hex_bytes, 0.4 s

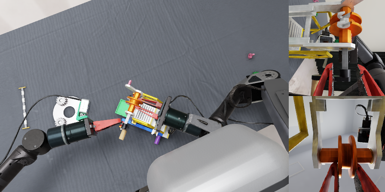R -10 652 129, -93 1 37, -37 0 -93, 19. L -87 661 77, 96 7 27, 8 -100 -3, 25. Camera 923, 0 97 23, 100 0 0

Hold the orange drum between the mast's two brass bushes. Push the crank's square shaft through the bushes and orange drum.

800800800800800800FFF75C89477EACB838A73A31
